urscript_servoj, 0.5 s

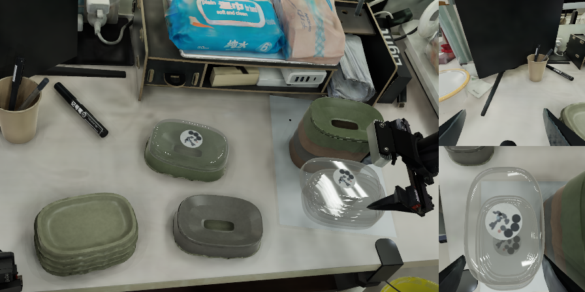R joints -15 103 74 -59 -31 -94, 344 -297 85, 12 49 -86, 98 -18 4, 82. L joints 1 2 1 -5 -6 2, 244 328 142, 98 13 -13, 12 -99 -4, 88. Camera -105 192 772, 59 -27 -76, -17 -96 21
servoj([-0.2550, 1.7992, 1.2935, -1.0322, -0.5489, -1.6335]) # right
rq_move(16) # right
servoj([0.0128, 0.0269, 0.0161, -0.0839, -0.1088, 0.0400]) # left
rq_move(0) # left

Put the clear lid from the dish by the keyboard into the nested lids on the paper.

servoj([-0.3171, 1.8444, 1.3307, -1.0856, -0.5711, -1.7189]) # right
rq_move(48) # right
